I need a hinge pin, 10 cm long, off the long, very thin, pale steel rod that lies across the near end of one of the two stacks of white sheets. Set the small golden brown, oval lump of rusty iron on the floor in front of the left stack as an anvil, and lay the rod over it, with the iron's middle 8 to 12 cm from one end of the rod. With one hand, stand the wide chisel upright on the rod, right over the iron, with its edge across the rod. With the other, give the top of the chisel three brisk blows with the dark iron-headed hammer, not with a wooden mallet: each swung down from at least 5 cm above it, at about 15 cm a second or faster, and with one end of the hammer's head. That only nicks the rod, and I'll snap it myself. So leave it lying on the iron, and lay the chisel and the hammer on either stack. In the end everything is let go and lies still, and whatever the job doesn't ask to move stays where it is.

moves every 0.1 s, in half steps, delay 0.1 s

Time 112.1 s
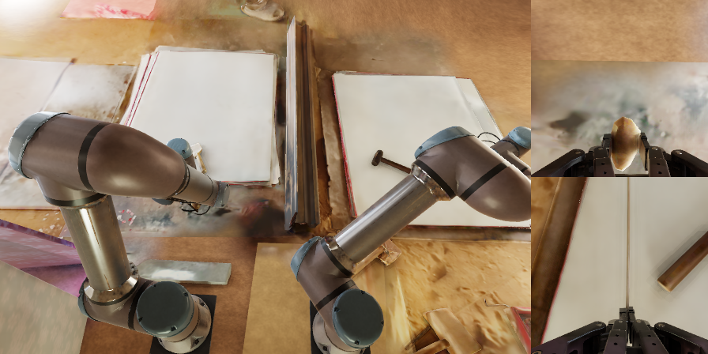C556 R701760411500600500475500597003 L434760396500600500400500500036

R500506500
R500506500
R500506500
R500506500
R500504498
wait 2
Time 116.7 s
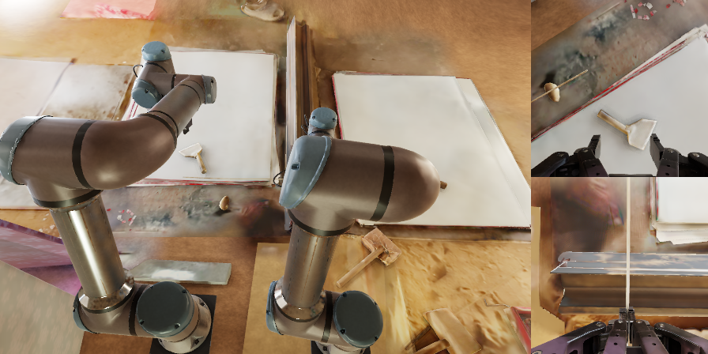C556 R540739408503600500504500600003 L420710447500600500418500557060

R260502503 L383354617500544500500
R260502503 L411390587500534500500
R259502505 L439426558500524500500
R257502504 L464458530500514500500
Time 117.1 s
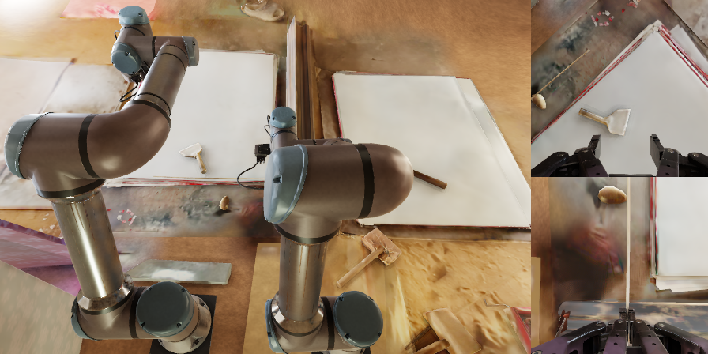C556 R507739409503600500504500600003 L406692462500600500431500572060

R257502504 L479480513500506500500
R258502503 L489492504
R258502503 L494496501
R258502503
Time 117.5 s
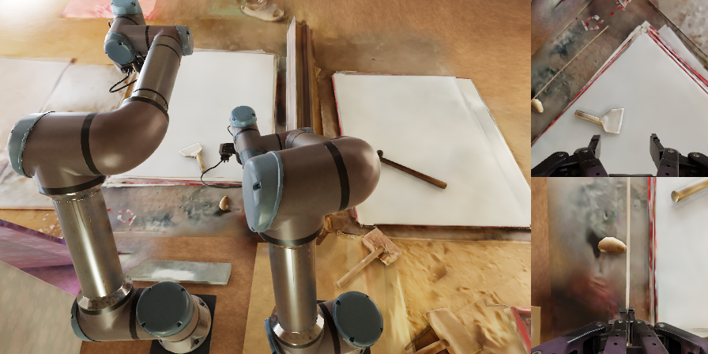C556 R478740410503600500504500600003 L403690464500600500433500574060

R258502503
R262508501
R267512498
R279524494
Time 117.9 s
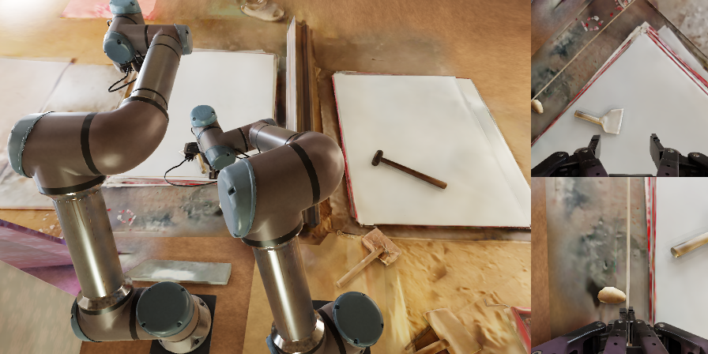C556 R450740411503600500504500600003 L403689464500600500433500574060

R290534492
R305550487
R318564483
R333578480
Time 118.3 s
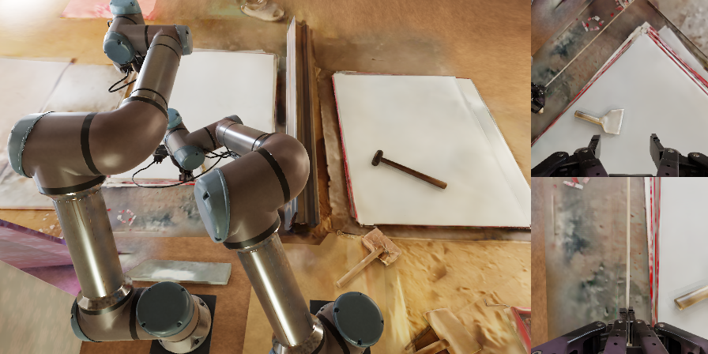C556 R425745410503600500504500600003 L403690464500600500432500574060

R344590476
R358596476
R370600476
R404596480
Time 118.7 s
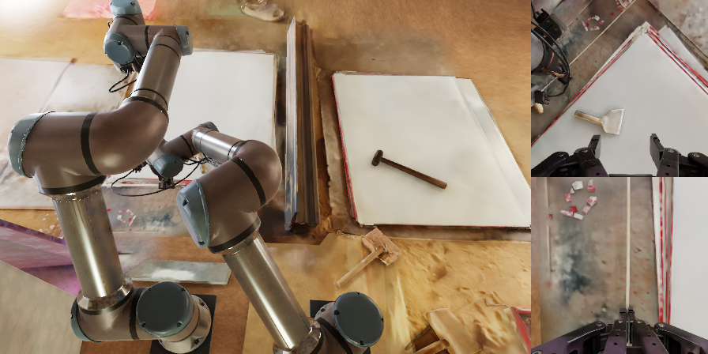C556 R407756408503600500504500600003 L403690464500600500432500574060

R431592485
R459568490
R476544496
R486524497
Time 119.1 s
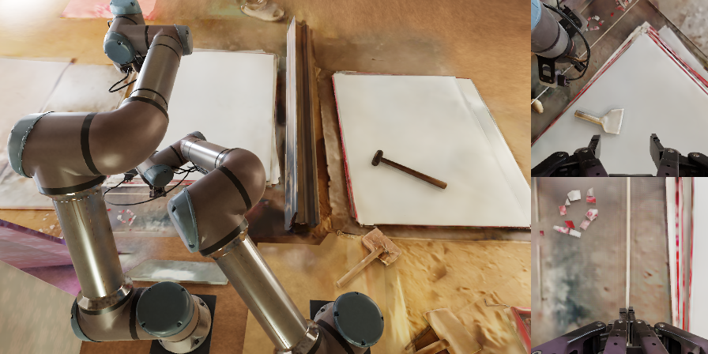C556 R399766406503600499504500600003 L403690464500600500432500574060

R492510499
R494504499
R496500499
hold
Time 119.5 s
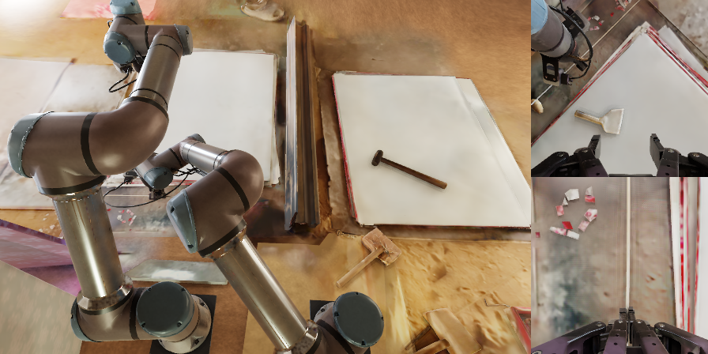C556 R398768406503600499504500600003 L403690464500600500432500574060

hold
hold
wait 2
R500504500500502502497 L500502500500504500481
R500508498 L500502500500510500481
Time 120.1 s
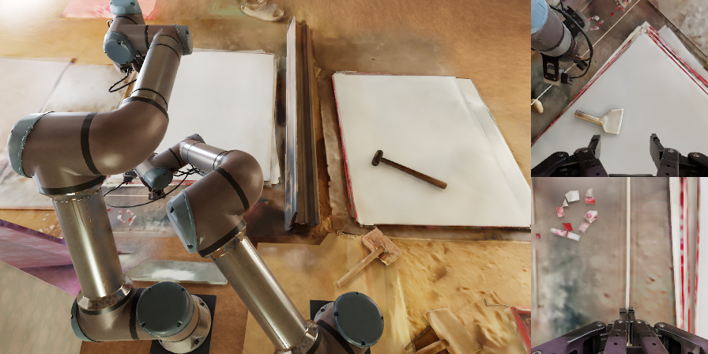C556 R398767406503600500504500600003 L403690464500600500433500574060

R500516498 L500502500500518500481
R503526494499500504497 L500502500500526500490
R505530497 L500502500500532500500
R505530497 L500502500500536500500
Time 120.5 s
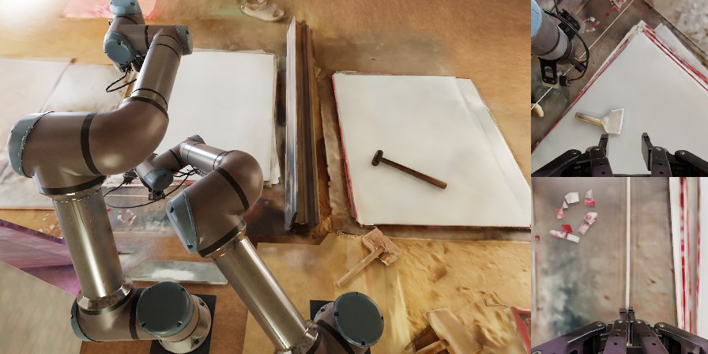C556 R398769405502600500504500600003 L403690464500600500439500579041

R504524499 L500502500500538500500
R504518499 L500502500500538500500
R504510499500500500522 L500502500500538500500
R504506501500500498522 L500502500500538500500
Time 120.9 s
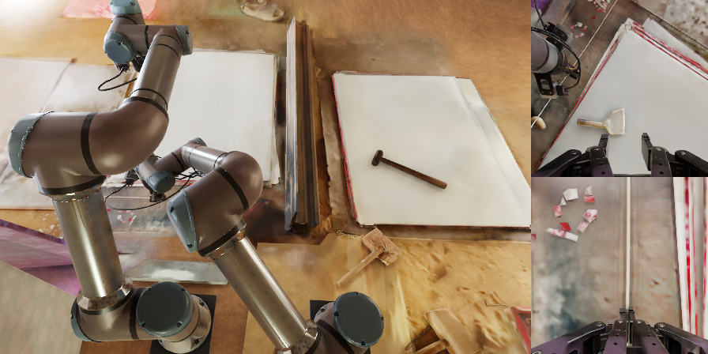C556 R398771405501600500504500600003 L403690464500600500452500588041

R504502501500500498522 L500500500500538500500
R504502501500500498522 L500500500500538500500
R504484501500500500508 L500500500500538500500
R502466498 L500502500500540500500
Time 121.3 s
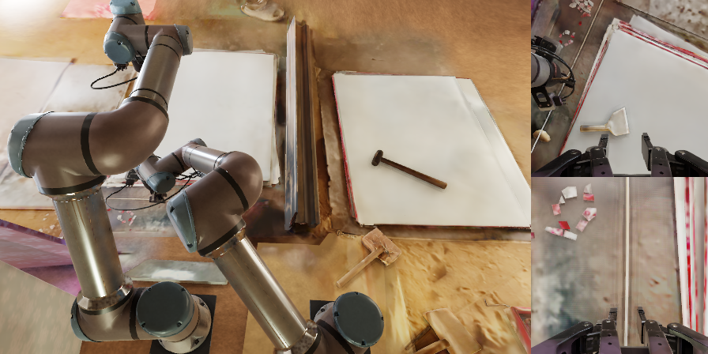C556 R398772405501600500504500600025 L403690464500600500467500594041

R514438501500500500525 L500502500500540500500
R526410503500500500525 L500502500500540500500
R573408511500500500525 L500502500500538500500
R616412521500500500525 L500502500500538500500
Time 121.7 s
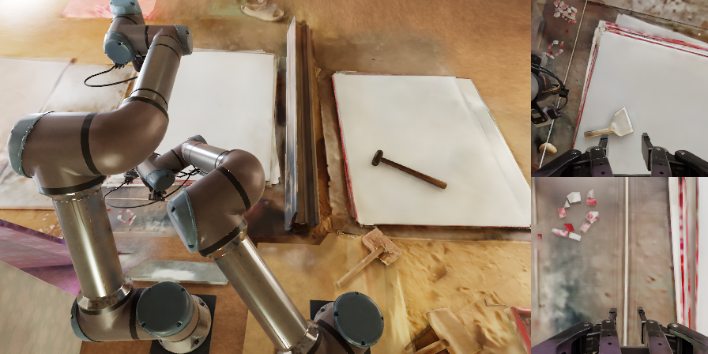C556 R400764405501600500504500600041 L403690464500600500483500599041

R661424529500500500509 L500502500500538500500
R691434535 L500502500500538500500
R711440538 L500502500500538500500
R721444538 L500502500500538500500
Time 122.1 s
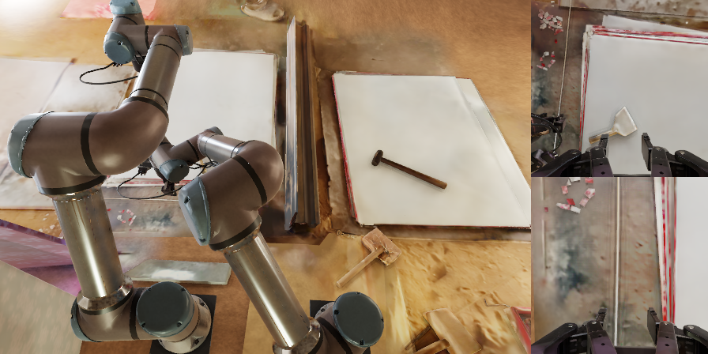C556 R419756409501600500504500600050 L403690464500600500499500600041

R725446539 L500502500500540500500
R727446539 L500502500500540500500
R729448540 L502506498500540500500
R729448538 L504510499500540502500
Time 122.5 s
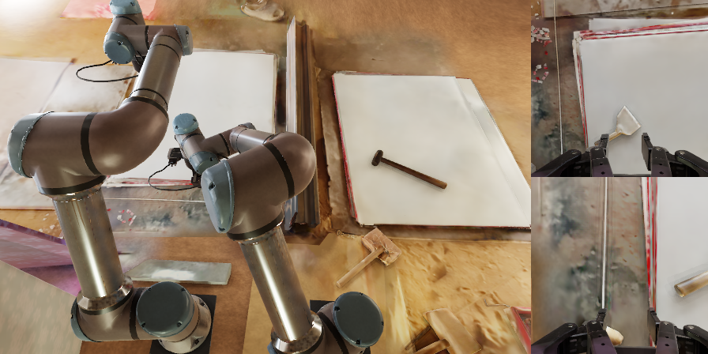C556 R443750414501600500504500600050 L403690464500600500514500599041

R729450540 L507520495500538502500
R729454540500502500500 L511528496502540502500
R728458542500506500500 L516540493503540505500
R730462542500508500500 L520550493503540505500
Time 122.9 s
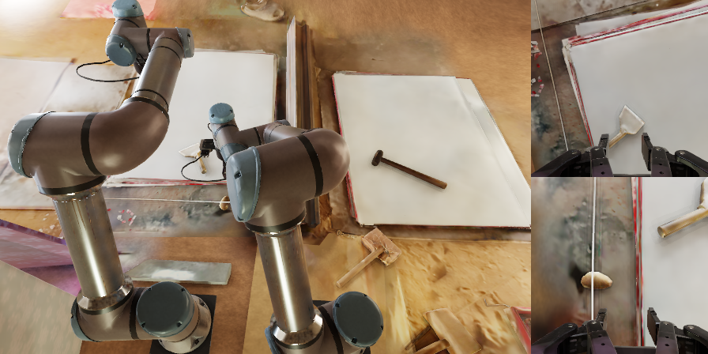C556 R474744420501600500505500600050 L404692463499600500532500595041

R730470544500512500500 L526564491505540505500
R729474546500514500500 L530576489507540507500
R729482548500518500500 L537590486507542507500
R731486550500520500500 L539602485509542508500
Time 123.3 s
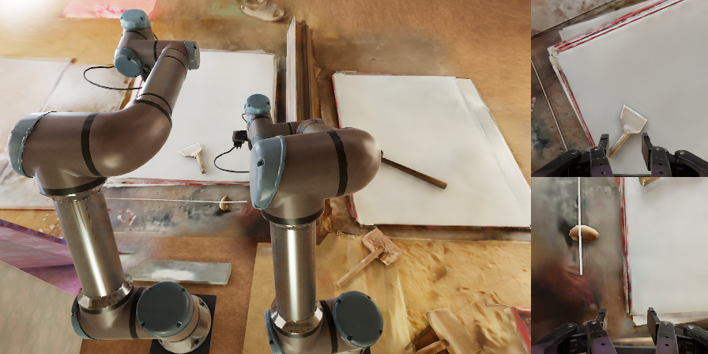C556 R501740425501600500510500600050 L407700462497600503548499588041

R731490550500522500500 L544612484508542510500
R733494551500524500500 L546618482510542510500
R733496551500526500500 L548622482510542510500
R732498553500526500500 L550624483510542510500
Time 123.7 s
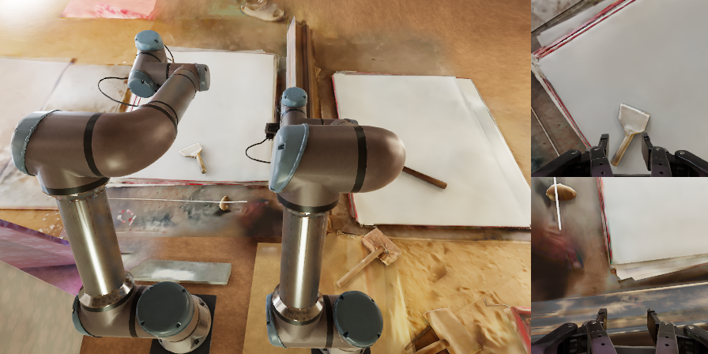C556 R529739432501600500519500598050 L412714461494600508562498578041

R730502552500526502500 L550624481510542510500
R728506552500526502500 L550628481510542510500
R725512549500524502500 L550630481510542510500
R721516548500522500500 L548630480510542510500
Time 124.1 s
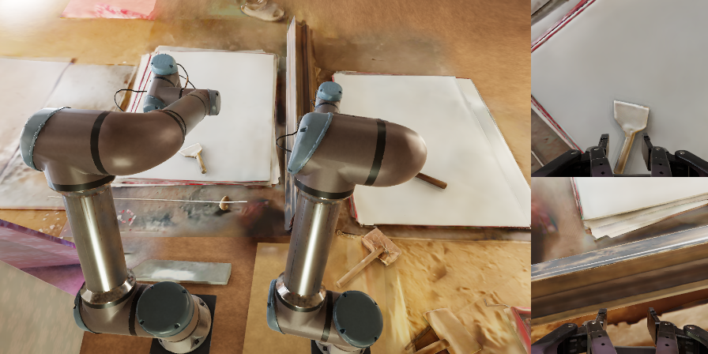C556 R556740439501600500530500595050 L418728459492599513575497566041

R717526546500522500500 L548630480510542512500
R711532545500520500500 L548630480510542512500
R706542542500518500500 L551630479510542512500
R702550541500516500500 L551630479510542510500
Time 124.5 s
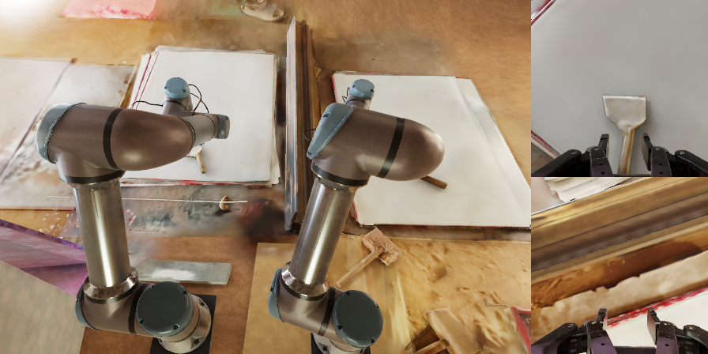C556 R579742444501600500537500593050 L423742457490598519585498553041

R698558540500516502500 L538598482507532507500
R694562538500514502500 L526568489505522505500
R692566537500514502500 L514540492502512502500
R692568537498514502500 L507522495500506502500
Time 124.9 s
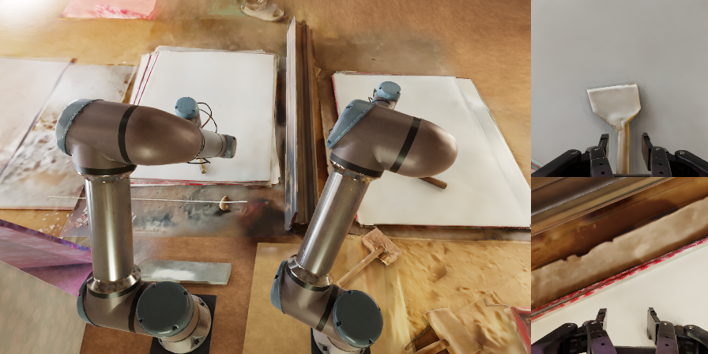C556 R606749450500600500544500590050 L428755455490597524592500540041

R690568537498514500500 L503512496
R690568537498514500500 L503508496
R646552527500510500500 L500504498
R599536516500508500500
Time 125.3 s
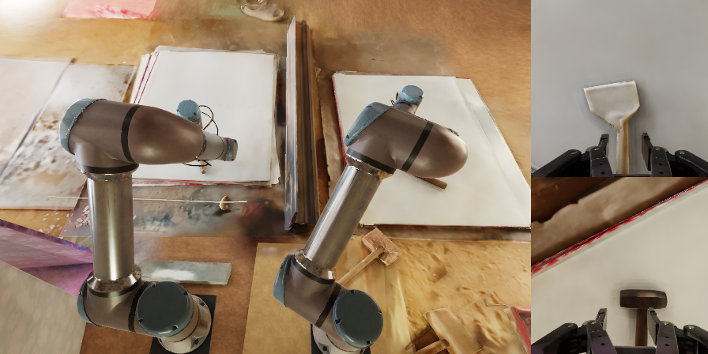C556 R628757455500600500549500587050 L429756455490597524592500539041

R556522506
R528512501
R512506500
R506504499
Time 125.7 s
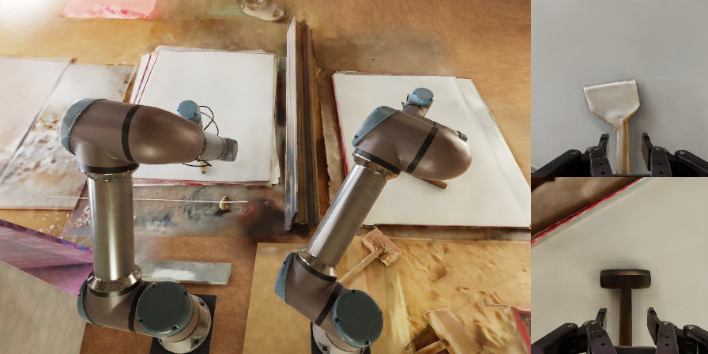C556 R635760456500600500551500586050 L429756455490597523592500539041

hold
hold
hold
hold
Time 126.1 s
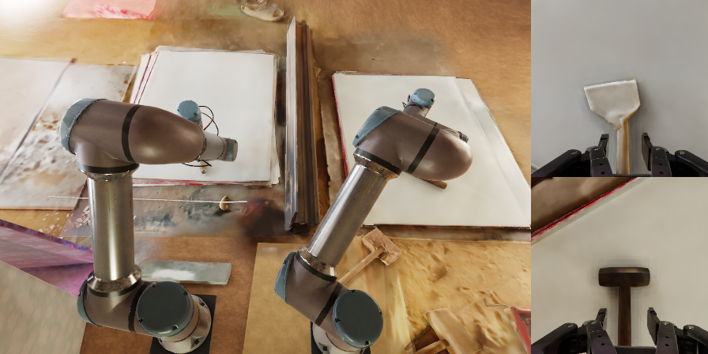C556 R636760456500600500551500586050 L429756455490597523592500539041

hold
R498512500 L500510500
R498524500 L502524500
R498548500 L502546498
R498568500 L501568496
R498574500 L501572494
R498574500 L501572494
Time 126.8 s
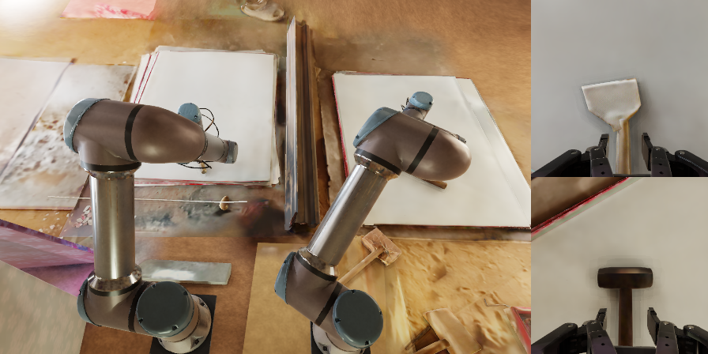C556 R636766456500600500551500586050 L429761455490597524592500539041

R498562500 L501562494
R500552500 L501552496
R500536500 L503536496
R500524500 L503524496
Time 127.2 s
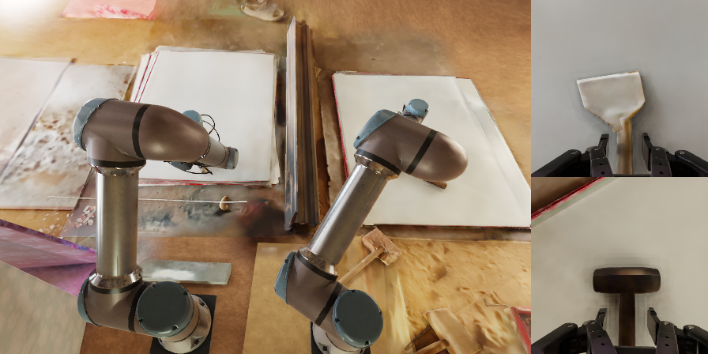C556 R635773456500600500551500586050 L429768454490597524592500539041

R500514500 L503516496
R500506500 L502510498
R500504500500500500460 L500508498500500500460
R500502500500500500460 L500508498500500500460
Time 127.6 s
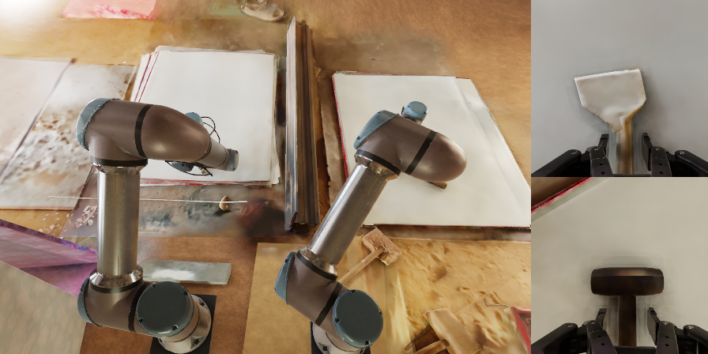C556 R635775456500600500551500586050 L429770454490597524592500539041

R500502500500500500460 L500506498500500500460
L500504498
R500500500500500500466 L500502498500500500474
R500498500500500500478 L500500498500500500478
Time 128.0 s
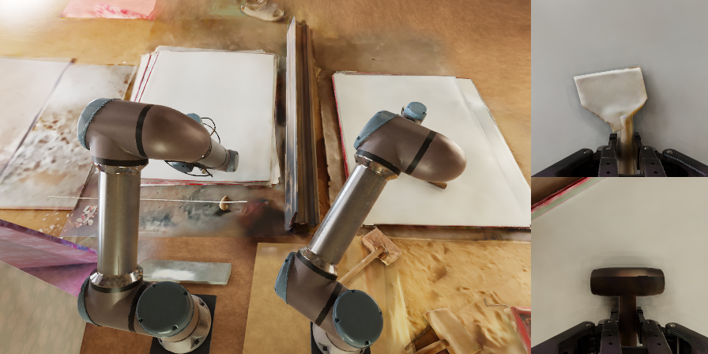C556 R635775456500600500551500586022 L429770454490597524592500539021

R500492500500500500478 L500494498500500500478
R500486500500500500478 L500488498500500500478
R500468500 L500470498
R500450500 L500452500
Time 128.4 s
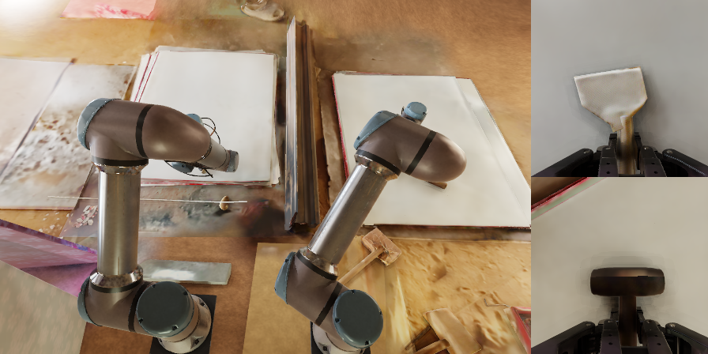C556 R635775455500600500551500586022 L429770454490597523592500539021

R500426502 L500428502
R502408502 L499410504
R500422502 L499424504
R500440502 L499442504
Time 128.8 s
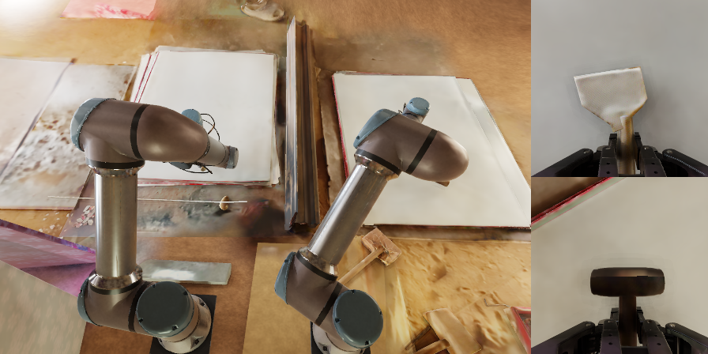C556 R635768455500600500551500586022 L429762454490597523592500539021

R502460502 L499464504
R502474502 L499476504
R502482502 L499484504
R502486502 L499488504
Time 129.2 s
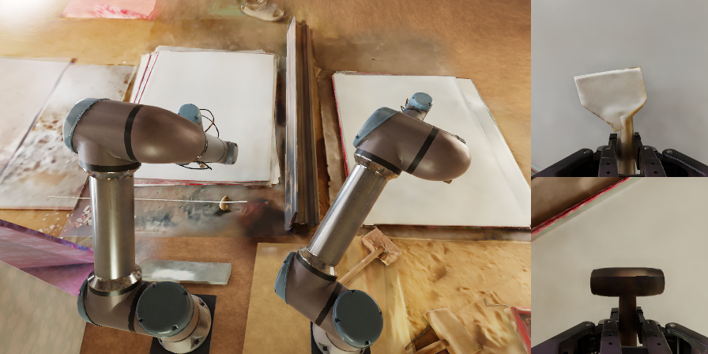C556 R635764455500600500551500586022 L429759454490597523592500539021

R502492502 L499494504
R502496502
hold
hold
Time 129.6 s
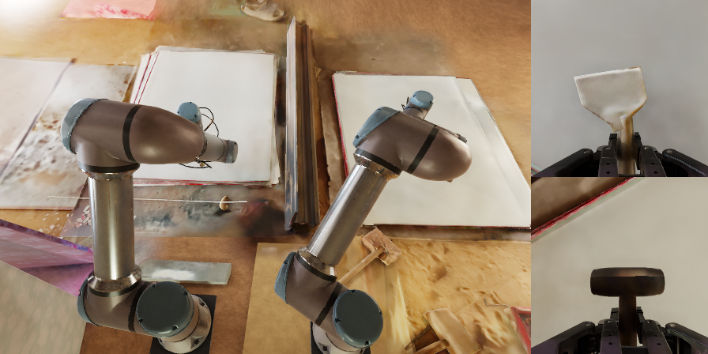C556 R635762456500600500551500586022 L429757454490597524592500539021

R500504500
R498504500 L500504498
R498504500 L500504498
R498504500 L500504498
R498504500 L500504498
R498504500
R498504498
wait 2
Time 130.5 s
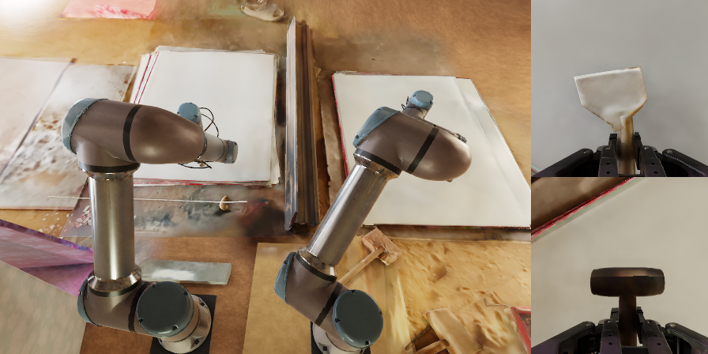C556 R635763456500600500551500586022 L429758454490597524592500539021

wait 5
R484480497502486500490 L505492495497498495490
R467462494502472500490 L508488491494494489490
R433426486506446499490 L516476481487488479490
R404396482510424500490 L521466475483484470490
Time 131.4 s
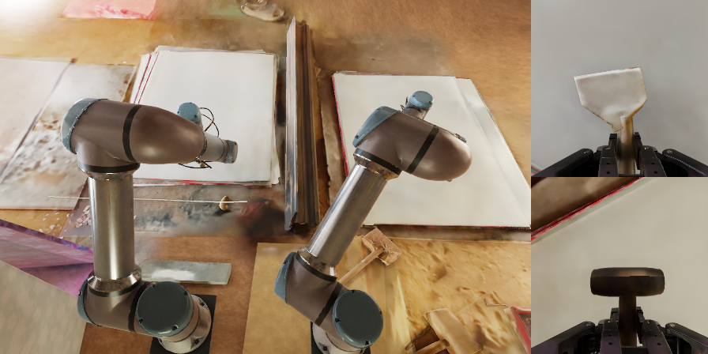C556 R633761455500600500545500589022 L430758453492597522592498540021

R383374475512408500490 L526458470480480464490
R369360472512398500490 L528454467477478459490
R359356468514394501490 L531452465477476457490
R354356467516392503490 L531450463475474457490
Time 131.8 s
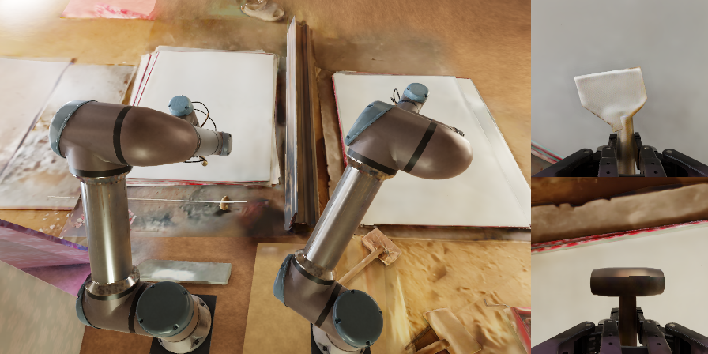C556 R619746452499600505508495600022 L433753449506599513587489548021

R344364463517392507490 L533450463475474457490
R338370462519392509490 L533450463475474457490
R330378461522394514490 L533450463475474457490
R325386458523396518490 L533448463475474457490
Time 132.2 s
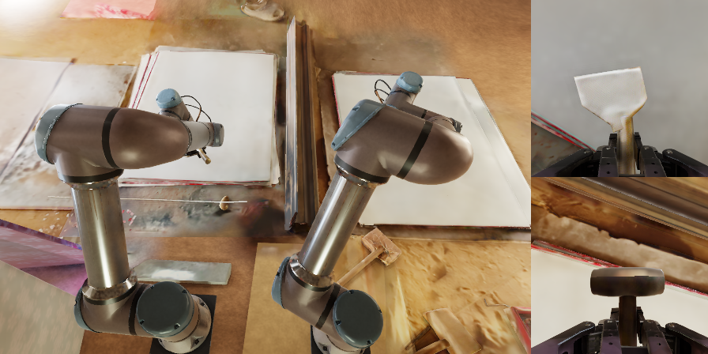C556 R600729448492599510464487592022 L437748444523597504578479559021

R319394457524400525490 L533448463476474455490
R313402456525402529490 L533448463476474455490
R305410454526404535490 L533452461476474455490
R300418451527404540490 L532454459476476455490
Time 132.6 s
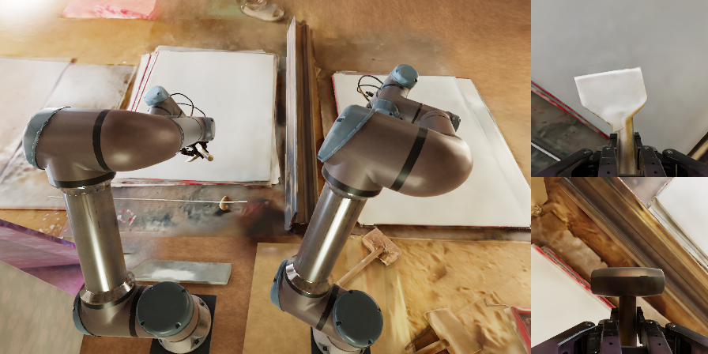C556 R579717443477596514432474568022 L441742440540592497567473569021

R294426450526408545490 L532460457475476457490
R292430448526412549490 L533464455475476457490
R290438447523418553490 L534470449473474457490
R288442447520424557490 L534474445473474457490
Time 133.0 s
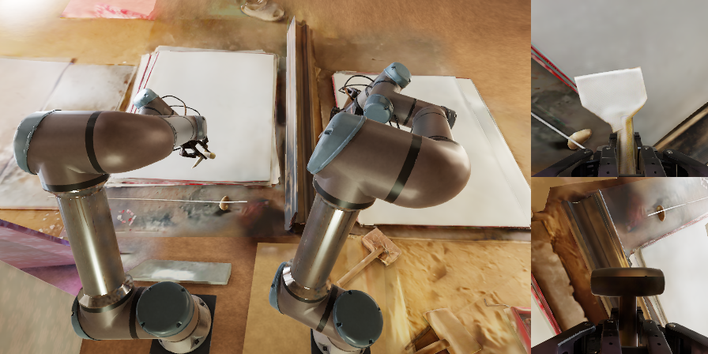C556 R554708437454588510418454535022 L445738434557582493554469578021

R286450447515430562490 L535480443474474455490
R286454447511434565490 L535484439474474455490
R286458447506440568490 L536490437476474455490
R286468447502446569490 L537498433474474455490
